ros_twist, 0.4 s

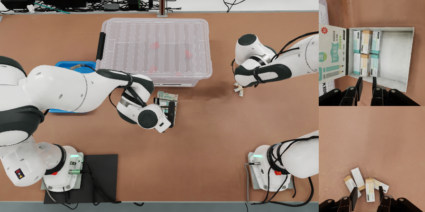R 411 -441 72, -9 -32 -94, -97 -17 15, 42. L 251 42 78, 41 -8 -91, -91 7 -42, 22. Camera -82 21 1040, 35 1 -94, 0 -100 -1

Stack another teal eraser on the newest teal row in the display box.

right_twist: {linear: {x: 0.000, y: 0.000, z: 0.000}, angular: {x: 0.00, y: 0.00, z: 0.00}}
right_gripper: {position: 0.042}
left_twist: {linear: {x: 0.013, y: 0.117, z: 0.002}, angular: {x: -0.01, y: 0.25, z: 0.14}}
left_gripper: {position: 0.021}
